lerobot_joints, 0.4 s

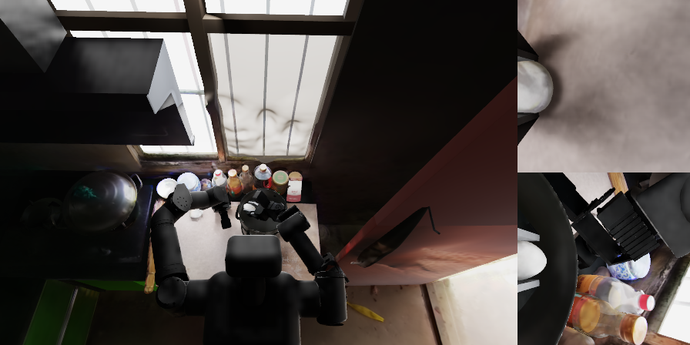R joints -13 -16 32 -119 3 61 40, 435 30 198, 38 70 -61, 88 -48 -1, 39. L joints 94 160 40 -71 -14 -6 -34, 496 180 27, 21 6 -98, -30 96 0, 49. Camera -93 -10 1470, 49 0 -87, 1 -100 1
{"right_j1.pos": -12.7, "right_j2.pos": -16.2, "right_j3.pos": 31.8, "right_j4.pos": -119.0, "right_j5.pos": 2.9, "right_j6.pos": 61.4, "right_j7.pos": 39.5, "right_grip.pos": 37, "left_j1.pos": 94.5, "left_j2.pos": 159.9, "left_j3.pos": 40.3, "left_j4.pos": -71.2, "left_j5.pos": -14.4, "left_j6.pos": -5.7, "left_j7.pos": -34.4, "left_grip.pos": 46}

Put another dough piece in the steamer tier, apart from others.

{"right_j1.pos": -12.5, "right_j2.pos": -17.3, "right_j3.pos": 32.6, "right_j4.pos": -116.7, "right_j5.pos": 1.6, "right_j6.pos": 58.9, "right_j7.pos": 38.0, "right_grip.pos": 51, "left_j1.pos": 95.4, "left_j2.pos": 158.8, "left_j3.pos": 42.4, "left_j4.pos": -71.0, "left_j5.pos": -16.2, "left_j6.pos": -6.1, "left_j7.pos": -35.5, "left_grip.pos": 45}
